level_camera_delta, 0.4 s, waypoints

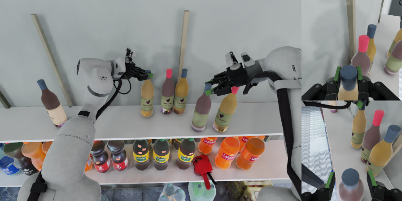R 256 444 611, -81 55 20, 24 0 97, 60. L -17 439 739, 83 36 43, 47 -3 -88, 29. Camera 710, -1 64 77, 100 1 0

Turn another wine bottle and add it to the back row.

R500500500500500500499 L509483502506503497471
